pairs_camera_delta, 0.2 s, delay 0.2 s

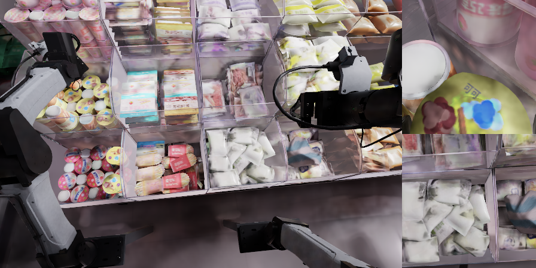R 258 -53 415, -8 -10 99, 100 -4 8, 98. L -500 -231 670, -65 -25 72, 64 -69 34, 79. Camera 705, 4 -40 -92

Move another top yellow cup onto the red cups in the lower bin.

R: position x=+0 y=+0 z=+0 rotation rx=+0.1 ry=+0.0 rz=+0.0 | L: position x=+0 y=+3 z=+2 rotation rx=-0.4 ry=+0.0 rz=-0.1 grip=-1
